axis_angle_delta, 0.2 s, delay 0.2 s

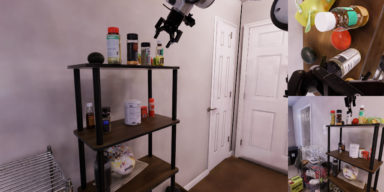R 718 -93 466, 59 14 -79, -78 -17 -61, 87. Camera 116 539 308, 75 -64 -14, -65 -76 -1

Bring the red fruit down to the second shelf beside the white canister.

position: 1.1 -0.6 0.7; rotation: -0.55 -0.50 0.67 0.8
